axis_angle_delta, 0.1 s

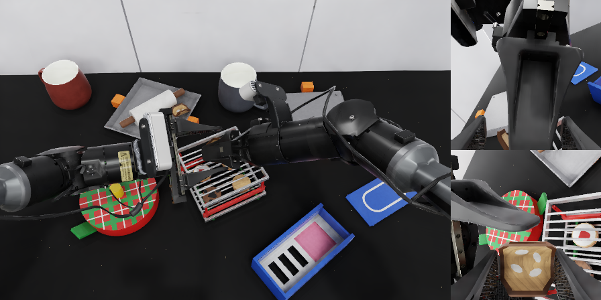R 326 -23 162, 24 79 -56, 48 -60 -64, 40. L 323 -19 173, 29 -94 -17, -86 -18 -48, 58. Camera 16 -37 628, 56 0 -83, 1 -100 0

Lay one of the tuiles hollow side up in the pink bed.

right position: 0.0 0.0 0.0; gripper: 3.9
left position: -0.7 2.2 0.2; rotation: 0.39 0.91 0.16 0.4; gripper: 5.8
